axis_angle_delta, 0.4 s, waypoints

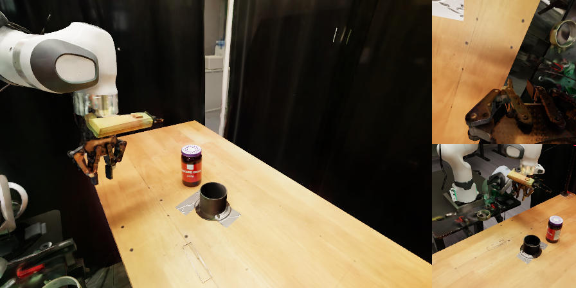R 314 212 126, -13 -8 -99, -89 -43 16, 35. Camera 307 -314 472, 50 73 -47, 84 -54 5

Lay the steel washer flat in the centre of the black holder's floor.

position: -11.4 0.0 -7.7; rotation: 0.06 0.01 1.00 29.5; gripper: 3.4
